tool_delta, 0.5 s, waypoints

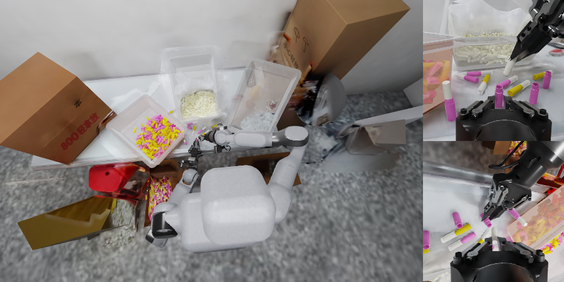R -103 1107 449, -52 79 33, -84 -39 -37, 9. L -127 1189 459, 8 31 95, 100 0 -8, 14. Camera 1210, -2 93 35, 100 2 0

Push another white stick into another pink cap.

R493511522507525419491 L500500500500500500486
